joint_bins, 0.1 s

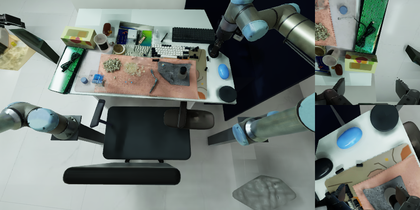R joints 109 -91 103 -103 -90 -41, 409 -311 239, 0 0 -100, -87 50 0, 87. L joints 73 -127 111 -105 -82 -14, 374 657 431, 52 -1 -86, 0 100 -1, 88. Camera -176 15 957, 33 0 -94, 1 -100 0

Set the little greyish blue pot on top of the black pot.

129 129 128 128 128 129 255 128 128 128 128 128 128 255
